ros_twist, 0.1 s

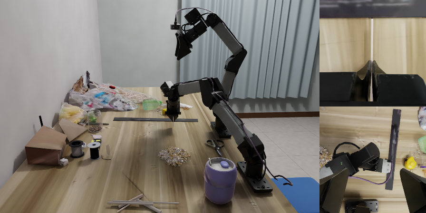R 249 -271 425, 78 -5 -62, 0 -100 7, 87. L 261 -310 50, -9 -68 -73, -99 12 1, 2. Camera 424 1114 597, -6 -95 -31, -100 6 0

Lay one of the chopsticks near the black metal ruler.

right_twist: {linear: {x: 0.000, y: 0.000, z: 0.000}, angular: {x: 0.00, y: 0.00, z: 0.00}}
right_gripper: {position: 0.087}
left_twist: {linear: {x: -0.014, y: -0.011, z: -0.054}, angular: {x: 0.00, y: 0.00, z: 0.00}}
left_gripper: {position: 0.000}
